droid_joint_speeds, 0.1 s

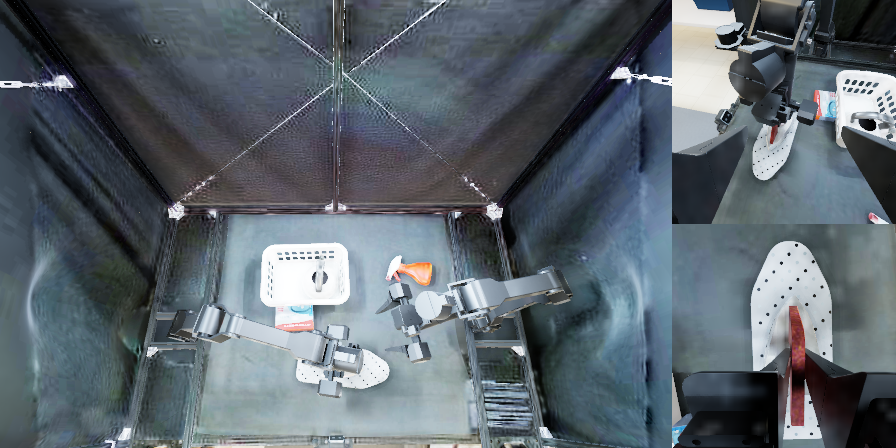R joints 0 124 107 -55 -2 -5, 122 12 97, 4 30 -95, 99 -17 -1, 9. L joints 1 71 78 -47 -1 1, 69 117 306, 15 -75 -64, -98 -18 -2, 86. Camera 234 -17 1258, -43 2 -90, 3 100 1

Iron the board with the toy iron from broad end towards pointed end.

[0.02, 0.47, 0.78, -0.31, 0.01, 0.02, 1.00, 0.00, 0.00, 0.00, 0.00, 0.00, 0.00, 0.00]
